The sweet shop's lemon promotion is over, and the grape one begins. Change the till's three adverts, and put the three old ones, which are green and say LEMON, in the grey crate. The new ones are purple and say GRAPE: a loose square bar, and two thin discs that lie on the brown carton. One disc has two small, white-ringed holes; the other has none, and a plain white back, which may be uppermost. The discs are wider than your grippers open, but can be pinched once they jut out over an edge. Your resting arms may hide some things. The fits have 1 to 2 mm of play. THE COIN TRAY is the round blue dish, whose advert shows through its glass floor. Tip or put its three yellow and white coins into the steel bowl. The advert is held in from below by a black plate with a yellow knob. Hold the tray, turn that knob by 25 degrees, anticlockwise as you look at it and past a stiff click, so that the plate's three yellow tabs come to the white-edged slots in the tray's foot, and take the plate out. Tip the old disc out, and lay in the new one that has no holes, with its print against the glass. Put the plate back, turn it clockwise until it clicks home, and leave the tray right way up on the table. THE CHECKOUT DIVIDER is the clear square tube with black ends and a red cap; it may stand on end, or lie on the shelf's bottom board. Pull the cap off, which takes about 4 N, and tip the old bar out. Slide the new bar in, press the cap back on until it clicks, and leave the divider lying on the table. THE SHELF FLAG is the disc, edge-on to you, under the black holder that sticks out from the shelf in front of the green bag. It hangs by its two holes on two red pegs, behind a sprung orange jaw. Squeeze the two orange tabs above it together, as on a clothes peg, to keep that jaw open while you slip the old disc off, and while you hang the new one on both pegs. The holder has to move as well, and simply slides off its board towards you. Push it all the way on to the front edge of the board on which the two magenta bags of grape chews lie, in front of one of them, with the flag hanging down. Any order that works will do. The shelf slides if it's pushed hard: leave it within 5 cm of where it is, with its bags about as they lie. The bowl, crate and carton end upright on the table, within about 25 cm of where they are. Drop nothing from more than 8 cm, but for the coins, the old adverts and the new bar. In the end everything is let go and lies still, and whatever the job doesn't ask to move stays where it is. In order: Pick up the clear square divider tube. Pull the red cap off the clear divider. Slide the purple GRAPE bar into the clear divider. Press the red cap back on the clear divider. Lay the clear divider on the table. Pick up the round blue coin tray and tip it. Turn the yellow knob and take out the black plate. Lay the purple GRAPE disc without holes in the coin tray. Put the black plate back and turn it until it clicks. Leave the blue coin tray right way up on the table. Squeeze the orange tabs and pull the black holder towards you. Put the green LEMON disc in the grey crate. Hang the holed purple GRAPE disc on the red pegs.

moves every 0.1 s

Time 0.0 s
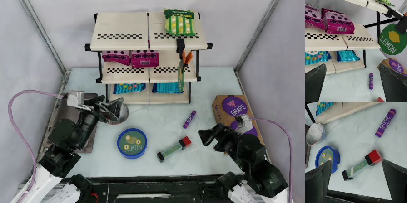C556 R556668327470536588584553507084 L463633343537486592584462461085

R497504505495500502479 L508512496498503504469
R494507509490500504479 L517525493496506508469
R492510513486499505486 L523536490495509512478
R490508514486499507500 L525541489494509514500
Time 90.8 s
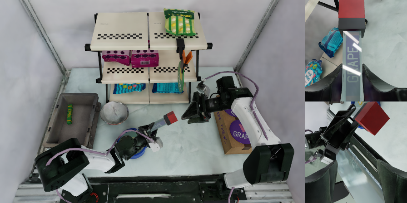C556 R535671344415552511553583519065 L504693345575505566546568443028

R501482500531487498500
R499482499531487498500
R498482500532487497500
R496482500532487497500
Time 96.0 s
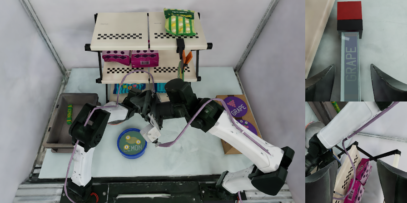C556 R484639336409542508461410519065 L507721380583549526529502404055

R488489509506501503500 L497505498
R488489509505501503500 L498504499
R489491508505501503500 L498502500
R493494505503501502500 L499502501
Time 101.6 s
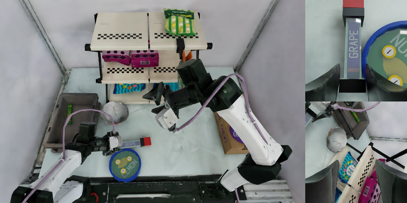C556 R496631333414551493451422539059 L464712328582551527517522404039

L509508454477508492490
L510508454477508492490
L510508454477507492490
L509508455477507492490
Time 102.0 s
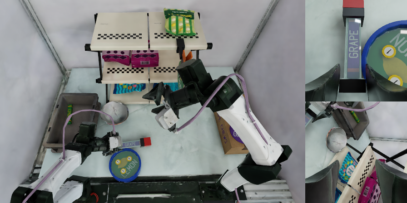C556 R496631333414550492451422539059 L464712328582551527517523404039

L509508455476507492490
L509508455476507492490
L510508455476507492490
L510507455477507492490
L510507455476507492490
L510507455476507492490
L510508455476507492490
R500500500 L500500500500500500490
hold
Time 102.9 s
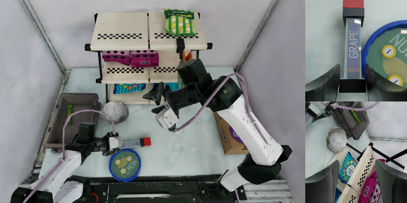C556 R496631333414550492451422539059 L464712328582551527517523404039

hold
L501501497
L501500497
L501500497
L504498506
L507497515
L511494524
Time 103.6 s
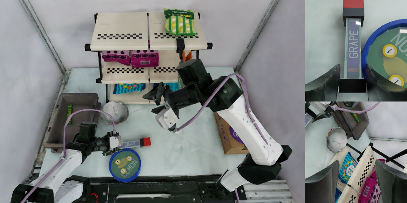C556 R496631333414550492451422539059 L464713329581553525517520403039

L514488531
L523483532503501497490
L528484532504499497490
L535485532503498496490
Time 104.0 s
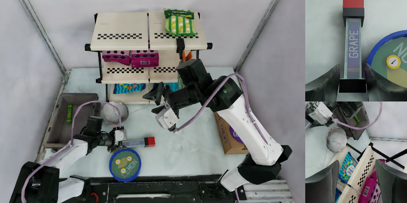C556 R496631333414550492451422539059 L471714332583553518514510402039

L539485533503497495490
L541485534502495494490
L543483536503494494490
L531480536506494495490
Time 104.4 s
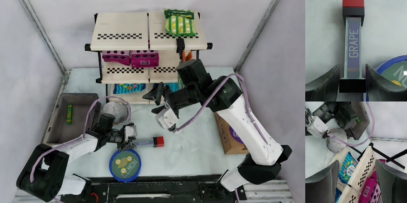C556 R496631333414551492451422539059 L482717334585552511514500401039

L530478537507494494490
L528478536508494494490
L531478535508494493490
L526477532509496494490
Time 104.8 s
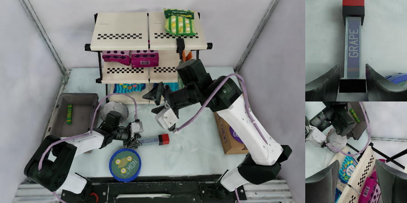C556 R495631333414550492451422539059 L488717336585551511516495401039

L523477531509496494490
L521476531510496494490
L521477530510496494490
L521477530511496494490
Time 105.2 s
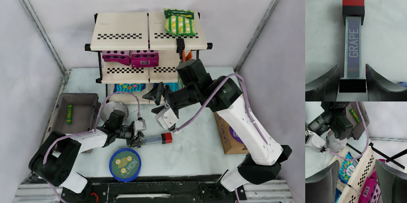C556 R495631333414550492451422539059 L491717338586551511517492402039

L521476529511497494490
L520476529511497494490
L520476529511497494490
L519476528511497494490
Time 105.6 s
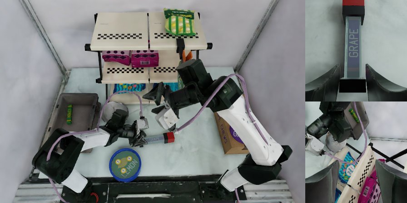C556 R496631333414550493451422539059 L494718339586550510518489402039

L516476528511497495490
L514476527512497495490
L512476526512497495490
L511477525513498495490
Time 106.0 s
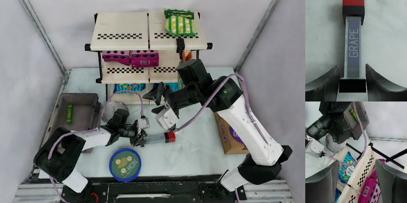C556 R496631333414550493451422539059 L495718339586550510519488402039

L511477526513498495490
L511477526513498495490
L511478524512498495490
L509481518510499496490
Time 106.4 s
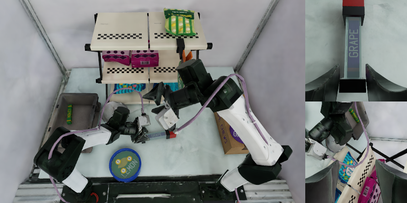C556 R496631333414550493451422539059 L496714344587548515520494402039

L506487511507500497490
L503493504504500498490
L501497501
hold
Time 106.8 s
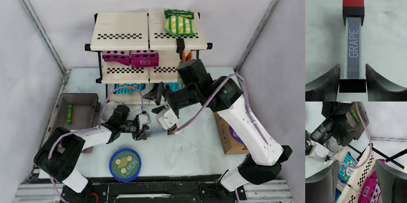C556 R496631333414550493451422539059 L498712346588545518521498402039

hold
L499501498
L499501498
L499501498
L499501498
L499501498
L499501498
L499501498
L499501498
L499508498499501502490
L499516498
L499520498499501503490
L499523498499500503490
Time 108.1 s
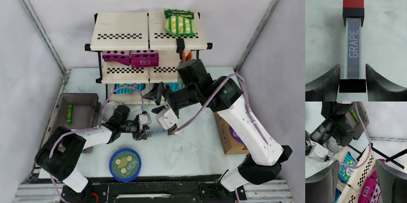C556 R496631333414550493451422539059 L498713346588545518520499402039

L498521497499500503490
L498516498
L499510500500500501530
L499509501500500501530
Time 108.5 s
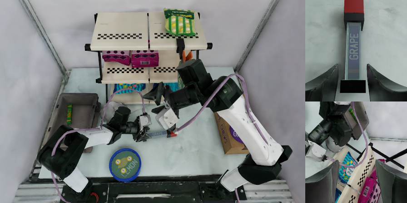C556 R496631333414550493451422539059 L498715346588545518520500402055

L498511499499500502525
L496514496497500503500
L496515495496500504500
L496513495496500503500
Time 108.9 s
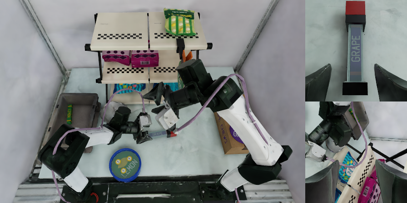C556 R496631333414550493451422539059 L498715347588545518520501402068

L496510496497500503500
L496507496497500502500
L497505497
L494489497
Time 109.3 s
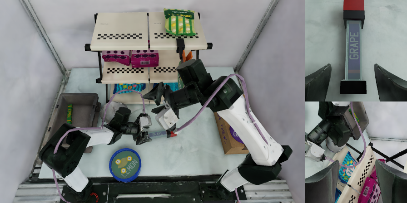C556 R496631333414550493451422539059 L498717346587546517520499402068

L492473497
L493471498
L489460501502500498462
L484457502503501498462
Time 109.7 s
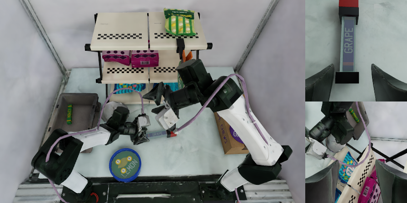C556 R496631333414550493451422539059 L494713343585549516520497402045

L473468497502503498473
L466477492502505498500
L462488486501506498500
L460498478499506499500
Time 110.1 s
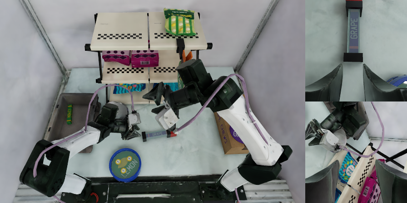C556 R496631333414550493451422539059 L484708342585549517520499402031

L460504471498506499500
L461504470498506499500
L462503470499505498500
L463504469500503498500
